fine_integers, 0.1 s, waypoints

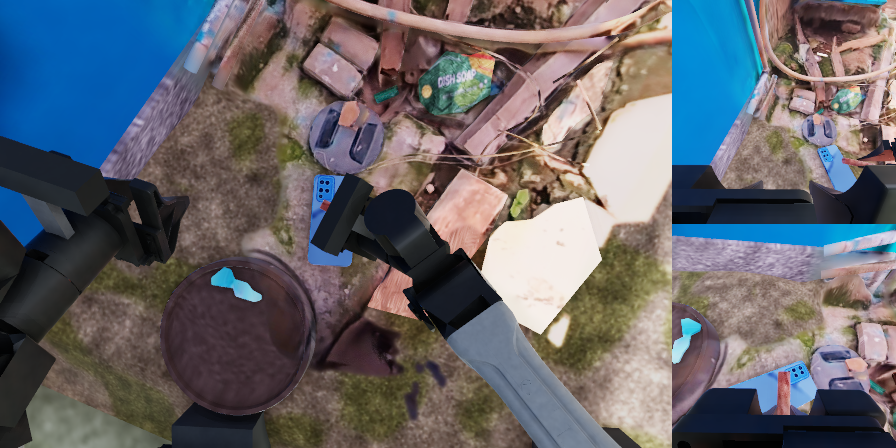R 420 74 137, 33 68 -65, 89 -46 -3, 13. L 443 281 323, 69 -23 -68, -31 -95 0, 55. Camera 420 37 760, -1 9 -100, 0 -100 -9
41996,7394,13692,-21428,-12867,-9679,1307,44317,28052,32289,27366,-4298,11851,5500

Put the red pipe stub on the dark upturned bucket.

39683,11218,15703,-21923,-12127,-10342,0,44331,28051,32300,27378,-4373,11848,5446
